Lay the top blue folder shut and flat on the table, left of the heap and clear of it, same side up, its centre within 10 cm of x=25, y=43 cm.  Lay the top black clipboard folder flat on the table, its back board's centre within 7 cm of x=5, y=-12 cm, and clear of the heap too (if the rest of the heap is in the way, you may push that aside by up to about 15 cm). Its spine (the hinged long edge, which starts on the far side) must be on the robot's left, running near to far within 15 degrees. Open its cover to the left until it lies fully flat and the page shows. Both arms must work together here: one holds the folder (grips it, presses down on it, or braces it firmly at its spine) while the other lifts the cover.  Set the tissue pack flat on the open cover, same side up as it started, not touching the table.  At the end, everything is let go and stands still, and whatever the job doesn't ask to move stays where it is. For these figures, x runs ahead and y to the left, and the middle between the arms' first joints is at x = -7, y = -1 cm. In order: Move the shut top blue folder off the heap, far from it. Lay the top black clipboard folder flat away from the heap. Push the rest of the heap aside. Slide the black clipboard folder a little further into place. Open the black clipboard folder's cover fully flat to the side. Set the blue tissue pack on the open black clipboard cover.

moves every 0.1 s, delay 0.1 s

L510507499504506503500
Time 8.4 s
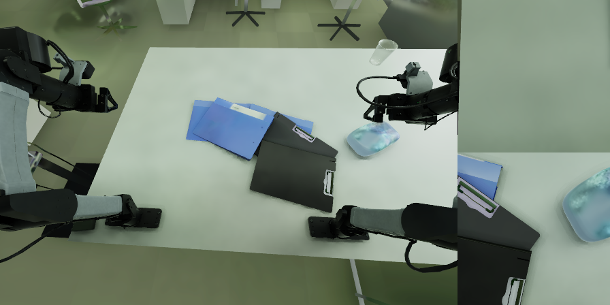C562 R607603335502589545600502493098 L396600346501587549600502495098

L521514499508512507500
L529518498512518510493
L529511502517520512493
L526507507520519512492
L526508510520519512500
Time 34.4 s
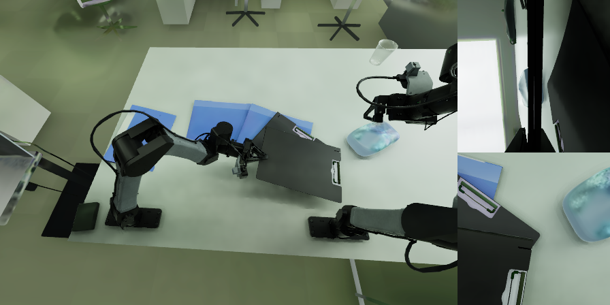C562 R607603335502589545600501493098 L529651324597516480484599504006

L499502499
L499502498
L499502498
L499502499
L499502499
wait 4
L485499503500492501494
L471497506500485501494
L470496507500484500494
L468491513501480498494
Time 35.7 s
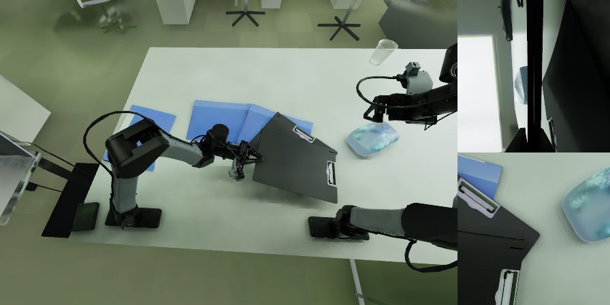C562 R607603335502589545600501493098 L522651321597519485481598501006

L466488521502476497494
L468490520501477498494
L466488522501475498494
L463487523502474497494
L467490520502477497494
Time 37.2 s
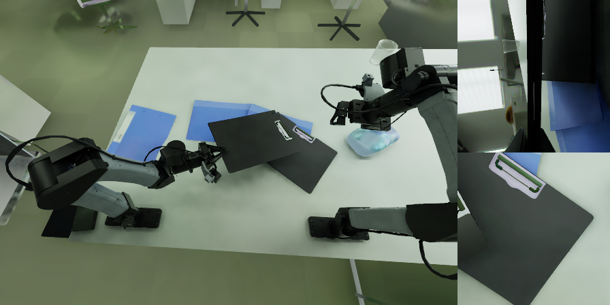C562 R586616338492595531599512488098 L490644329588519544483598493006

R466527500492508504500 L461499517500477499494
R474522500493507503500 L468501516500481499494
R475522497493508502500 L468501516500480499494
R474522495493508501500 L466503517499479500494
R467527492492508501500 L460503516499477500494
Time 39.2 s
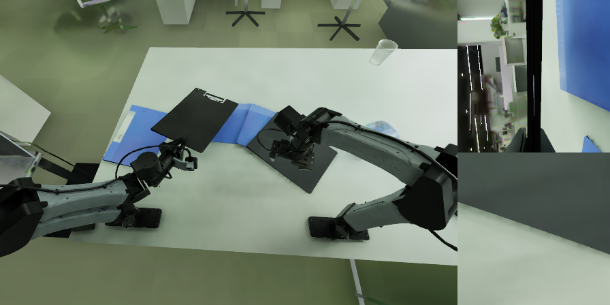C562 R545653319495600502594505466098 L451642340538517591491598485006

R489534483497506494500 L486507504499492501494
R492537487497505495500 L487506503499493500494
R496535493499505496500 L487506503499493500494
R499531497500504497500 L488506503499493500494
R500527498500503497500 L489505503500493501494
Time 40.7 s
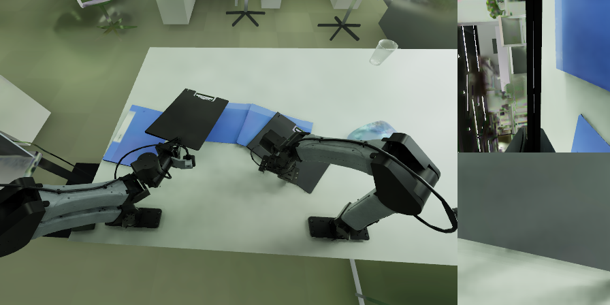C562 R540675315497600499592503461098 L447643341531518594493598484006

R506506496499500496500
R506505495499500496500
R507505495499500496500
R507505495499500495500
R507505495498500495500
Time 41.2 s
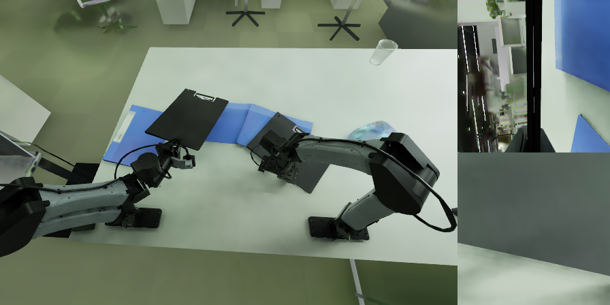C562 R540676316497600500592503461098 L447643341531518593492598483006

R507505495498500496500
R507504495498500497500
R507504495498500497500
R506504495498500497500
R506504495498500497500
R505504496498500498500
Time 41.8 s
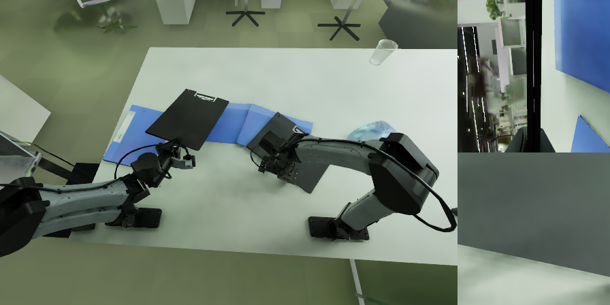C562 R541676315499600501592501461098 L447643341531518593492598483006

R504503496
R503503497
R503503497
R502503497
R502503497
R502503497
R502503497
R502503497
R502503497
R502503497
R502503497
R502501497
R502499497
R508499505
R513499513
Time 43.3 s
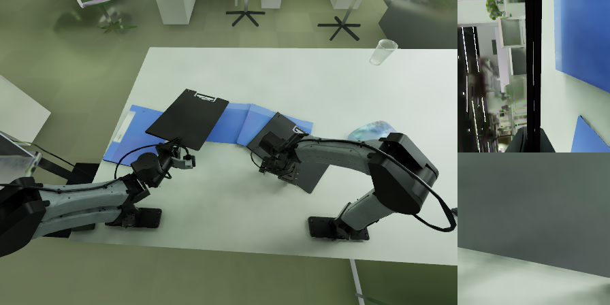C562 R542676315500600500592500461098 L447643341531518593492598483006

R517499520
R521499526
R522499530
R523499532502498498500
R523499535504498498500
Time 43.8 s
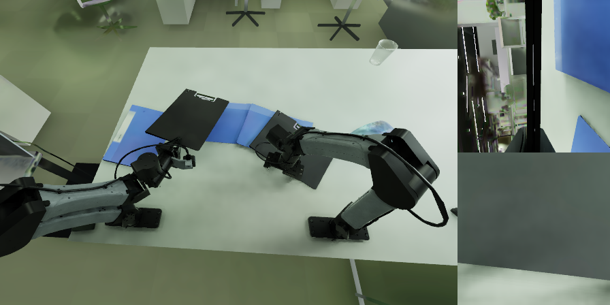C562 R547676319498600495591500459098 L447643341531518593492598483006

R524499537505497497500
R524499538506497497500
R525499540506498497500
R525499541507498497500
R526499542507498496500
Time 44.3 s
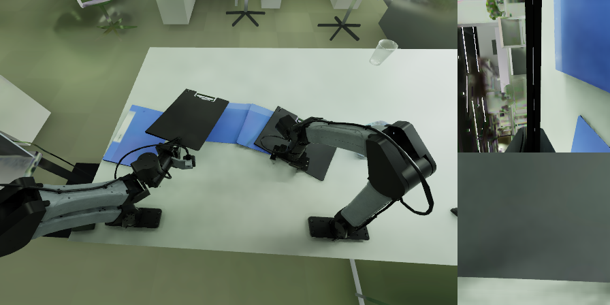C562 R554676328496600492591500459098 L447643341531518593492598483006

R500500500500500500500
R500500500
R499500497
hold
hold
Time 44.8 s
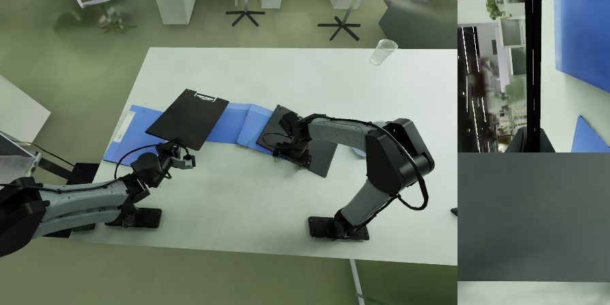C562 R555676330496600492591500459098 L447643341531518593492598483006

hold
R498493496504500498494
R496486493507499496494
R495472491507499497500
R494458491506499498500
R494452497506500501500
R496446497506500508500
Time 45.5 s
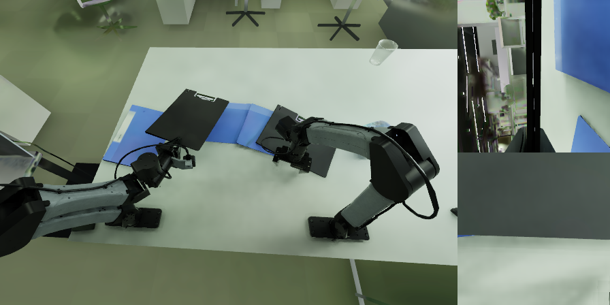C562 R556672323504599491592493461092 L447643341531518593492598483006

R498444494505498513500
R499452494505498514500
R502458489502496518500 L509500488499501501494
R505464484500494520500 L517501475
R506468481500493520500 L520501470
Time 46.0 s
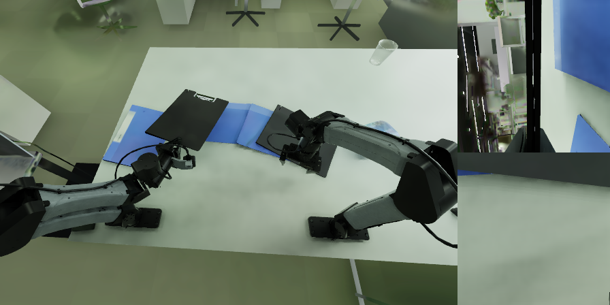C562 R559660318494599490592501462092 L449644338531519593490598483006

R503469479501492522500 L520499468499500499494
R499470479503491524500 L515499471498496499494
R498473481504492524500 L512497474499493499494
R496474482506492524500 L515495473499493498494
R493476484507492524500 L516495472499493499494
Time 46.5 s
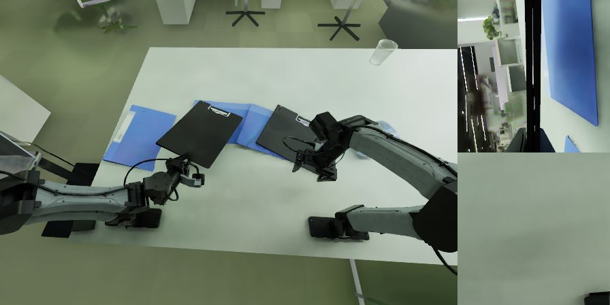C562 R564655307476596484592517465092 L461645323539521589488598482006

R492477484509492524500 L515497470499493500494
R490477484511492526500 L514499469499493500494
R489477483513492528500 L513500469500493501494
R488478489513493524500 L505501479501492502494
R486479490516494525490 L502501481502492503494
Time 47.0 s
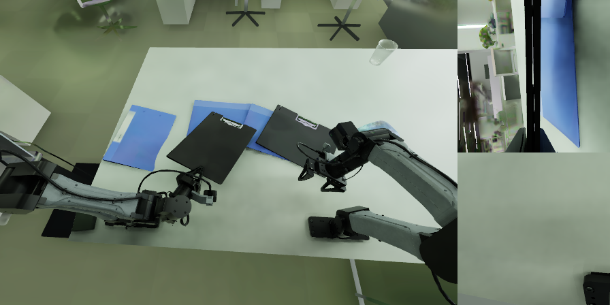C562 R566652298456589485587538469092 L473645308543525587490597478006

R484478490519494526490 L502500480502492503494
R484479489522496528478 L505499476504492504494
R482477491525496529483 L507498473504494504494
R481477493526496529474 L504498475505494505494
R480476494527496528483 L501497477507493506494
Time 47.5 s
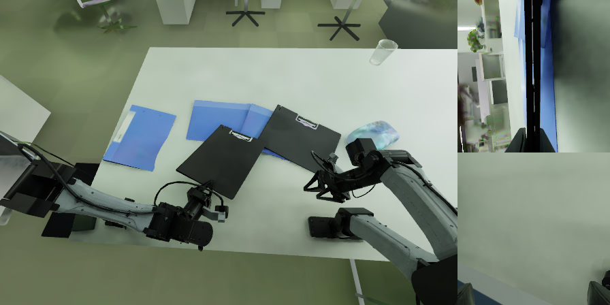C562 R563651290435576496574562476059 L482647295543531585491595470006

R483476499523496522491 L502495476509494506494
R486477504519496515500 L504496473509496507494
R490480506515496510500 L498496481509497507495
R492483506512498508500 L498495481508498507494
R494484507511499507500 L500494479508499508494
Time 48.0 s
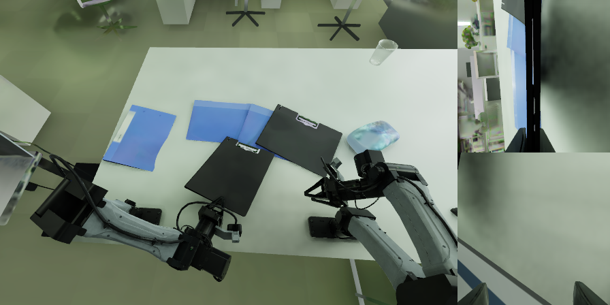C562 R561649288426567503566574485050 L490648284540531586493595469006

R494485507511499506500 L507494474508500508495
R495487507509499505500 L510495469508501508495
R497489507508500504500 L509495470508501509494
R498492506506500502500 L508494471508501509494
R500494506504500501500 L501494481508501510494
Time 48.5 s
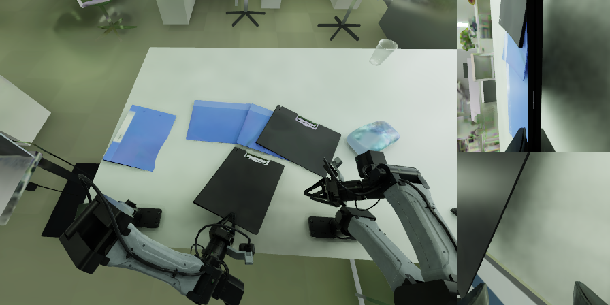C562 R559646289422562507562578492050 L500649269541532585494594468006

R500496505 L499503483507501510494
R501498504 L499512485506501511494
R501500502 L496527488505500512514
L491538491502500511507
L486544493500500510530
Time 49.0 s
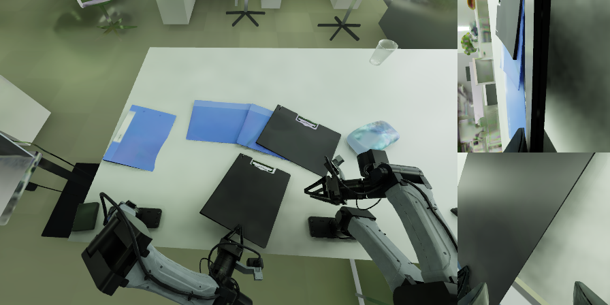C562 R559645290422562508561579494050 L504655261541534585491594467016

L484544495501501511522
L483540497502501512521
L483535498502501512508
L482522497497501514500
L480512496493502517500
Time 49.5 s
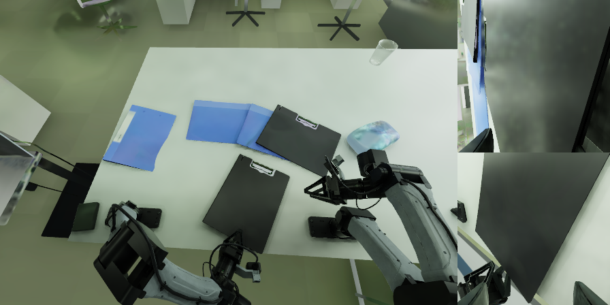C562 R559645290422562508561579494050 L504669258541542581490590458044

L475504489494503518500
L471497483495503516500
L471496486499502515500
L470490495502503513500
L471484505504503512500
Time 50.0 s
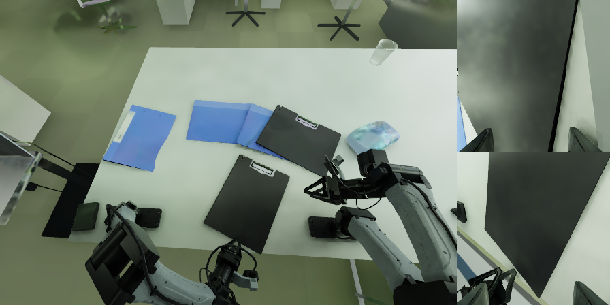C562 R559645290422562508561579494050 L501671250542554573482584448044

L471481511505503512500
L473480512507504511500
L475484511508504511500
L475488511508504512500
L475489511508504512500
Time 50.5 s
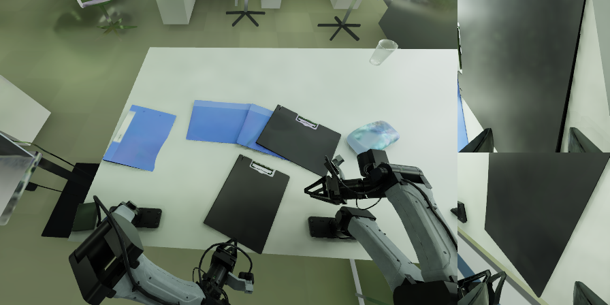C562 R559645290422562508561579494050 L498666251543556571481583447044

L476488511508504511500
L476487510508504511500
L478490510508503510500
L479493510508502511500
L480496510508501511500
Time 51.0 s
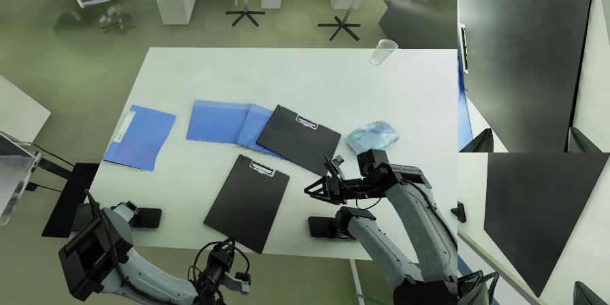C562 R559645290422562508562579494050 L497663251545556569479582447044

L480496510509501511500
L480496510509501511500
L480496510509501511500
L481496511508501510500
L484496511507500509500
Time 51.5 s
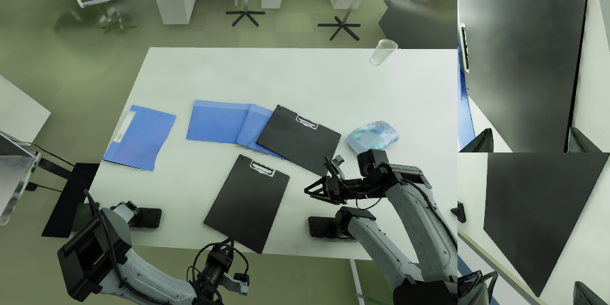C562 R559645290422562508562579494050 L495663251545556570476583449044

L486496510506500508500
L490497508505500506500
L492497506504500504500
L495498504503500503500
L497499503
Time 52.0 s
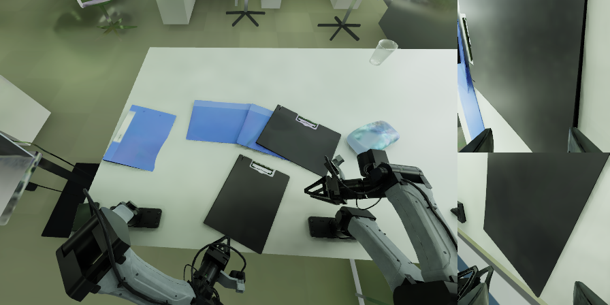C562 R559645290422562508562579494050 L492662253541555573471584453044

hold
hold
hold
hold
L498498503496504496500
L494497507492508493500
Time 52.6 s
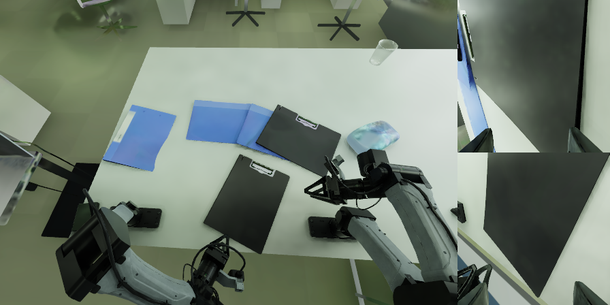C562 R559645290422562508562578494050 L491662254541555573470584454044

L493494509489512491505
L499492505485514488505
L504494502483515487506
L504496502483516487500
L505495501482518487506
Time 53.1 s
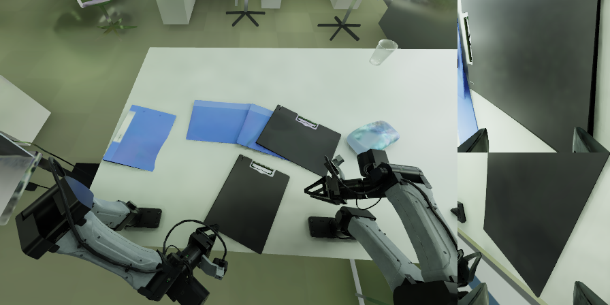C562 R559645290422562508562578494050 L482659262557558558472580447051

L506493500481519486500
L507491500480519486506
L508490500479519485500
L509491502478518486506
L509492504477517487500
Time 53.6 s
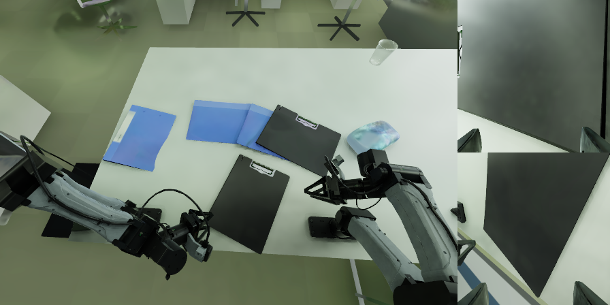C562 R559645290422562508562578494050 L477659270572560535473571435060

L511493506475515489506
L511495506474515490505
L511496506474514492507
L510497505474515492505
R493508504 L510496505473515491506
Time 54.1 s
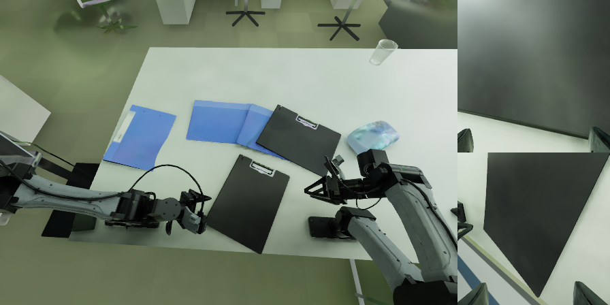C562 R559645290422562508562578494050 L475661282576563517477550416069

R486515509 L510495506473515490500
R480523512 L509495507473515490507
R478528516498503501500 L509493509473516489505
R479530521499505501500 L511489511474516487507
R479531525500506501500 L515483514476515485505
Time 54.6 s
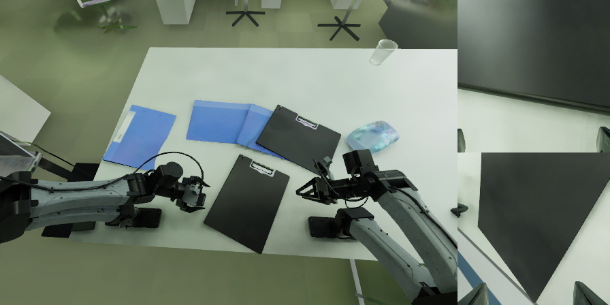C562 R552652291422562503562578495050 L472667293575566493478515404079

R483534523501506500500 L517485510482514483500
R487533520502506500500 L516490506487513484500
R491524517503505501500 L513492500492512486500
R494519514504504501500 L514494501497510487500
R495515511505503502500 L515495503501508487500
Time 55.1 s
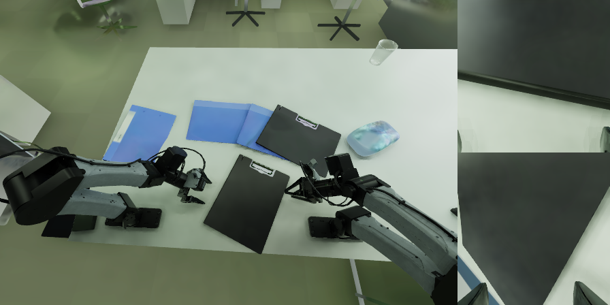C562 R548664296422563505562578491050 L473670296577558476474495404081

R496516507504502501500 L514498503503507488500
R497515504503501501500 L513499504503506489500
R497509504503501501500 L511495503503505489500
R497508503 L509496501503505490500
R498509501 L508497500502504491500
